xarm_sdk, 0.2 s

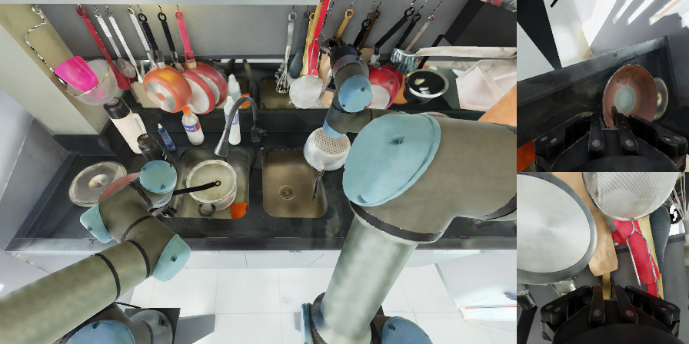R 819 -272 433, 100 -6 -2, 6 98 19, 16. L 365 342 88, 13 42 -90, 38 82 43, 26. Camera 79 0 758, 55 -2 -83, -1 -100 2
right.set_servo_cartesian([818.8, -272.0, 433.0, 94.7, 79.2, 91.2])
right.set_gripper_position(155)
left.set_servo_cartesian([365.0, 341.8, 87.6, 154.3, -3.2, 156.3])
left.set_gripper_position(248)

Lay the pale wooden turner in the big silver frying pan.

right.set_servo_cartesian([812.7, -271.8, 436.8, 87.8, 79.1, 84.3])
right.set_gripper_position(0)
left.set_servo_cartesian([364.9, 342.0, 87.6, 154.3, -3.2, 156.3])
left.set_gripper_position(255)
